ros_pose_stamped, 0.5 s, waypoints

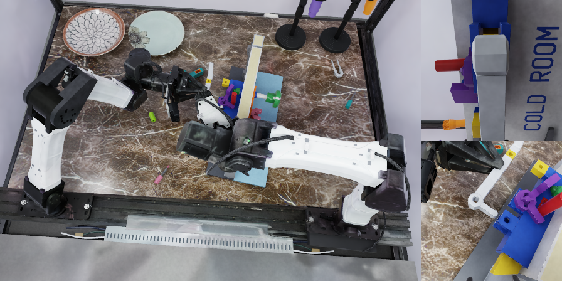R 173 -34 226, 67 15 -73, 42 -88 21, 25. L 324 11 143, -15 -99 -1, -2 1 -100, 13. Camera -156 -26 926, 39 1 -92, 6 -100 2
right_pose: {position: {x: 0.1729, y: -0.0344, z: 0.2258}, orientation: {x: 0.898, y: 0.239, z: 0.368, w: 0.017}}
right_gripper: {position: 0.0245}
left_pose: {position: {x: 0.3241, y: 0.0109, z: 0.1434}, orientation: {x: -0.047, y: -0.707, z: 0.703, w: 0.058}}
left_gripper: {position: 0.0134}

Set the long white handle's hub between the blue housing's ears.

right_pose: {position: {x: 0.1727, y: -0.0343, z: 0.2255}, orientation: {x: 0.899, y: 0.240, z: 0.367, w: 0.017}}
right_gripper: {position: 0.0238}
left_pose: {position: {x: 0.3227, y: -0.0025, z: 0.1470}, orientation: {x: -0.050, y: -0.702, z: 0.708, w: 0.060}}
left_gripper: {position: 0.0000}
